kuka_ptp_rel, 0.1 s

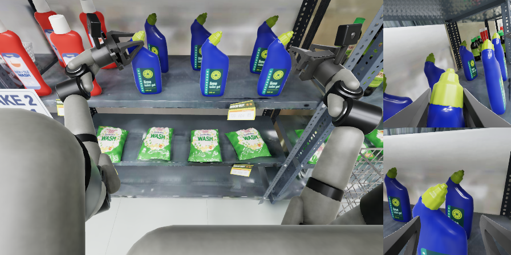R joints 7 -7 23 -140 -1 36 -41, 599 -258 193, 95 26 14, 27 -96 0, 65. L joints -18 10 25 -87 18 -1 -82, 648 219 197, 45 -87 22, -82 -50 -27, 33. Torso joints 560. Base. Camera 66 60 419, 70 0 -71, 0 -100 0

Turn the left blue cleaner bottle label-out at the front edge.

R: GRIP(65.6)
L: PTP_REL {A1 0.14, A2 0.05, A3 -0.09, A4 -0.21, A5 0.04, A6 0.02, A7 0.11}
L: GRIP(0.0)
